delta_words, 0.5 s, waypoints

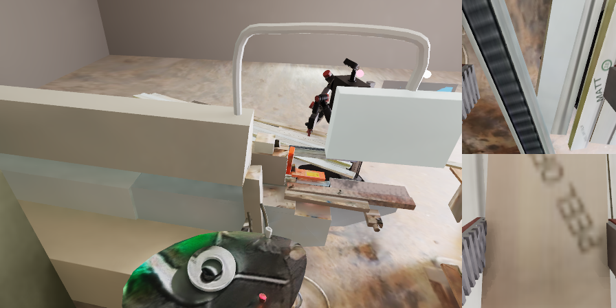R 720 1226 2277, -32 91 25, 62 0 78, 58. L 639 1095 1989, -4 100 1, 45 1 89, 70. Camera 1412, 0 55 84, 100 0 0

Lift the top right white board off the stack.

R right 27 near 19 tipnear 1 cw 1 tipright 1 close 40 L left 2 up 1 away 25 cw 3 tipright 1
